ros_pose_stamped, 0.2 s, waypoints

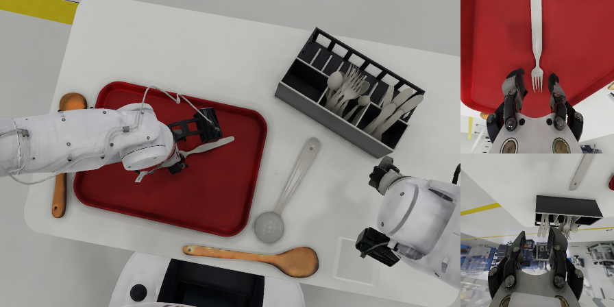R 375 -279 231, 36 -13 -92, 27 96 -3, 44. L 361 138 34, 8 -15 -99, -85 -52 1, 45. Camera 227 -11 998, 16 4 -99, 22 -98 0
right_pose: {position: {x: 0.3746, y: -0.2794, z: 0.2314}, orientation: {x: 0.131, y: 0.972, z: -0.042, w: 0.189}}
right_gripper: {position: 0.0444}
left_pose: {position: {x: 0.3609, y: 0.1384, z: 0.0344}, orientation: {x: 0.870, y: -0.485, z: 0.074, w: 0.046}}
left_gripper: {position: 0.0447}

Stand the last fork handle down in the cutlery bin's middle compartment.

right_pose: {position: {x: 0.3746, y: -0.2786, z: 0.2317}, orientation: {x: 0.130, y: 0.972, z: -0.041, w: 0.190}}
right_gripper: {position: 0.0452}
left_pose: {position: {x: 0.3589, y: 0.1397, z: 0.0172}, orientation: {x: 0.870, y: -0.486, z: 0.073, w: 0.045}}
left_gripper: {position: 0.0455}
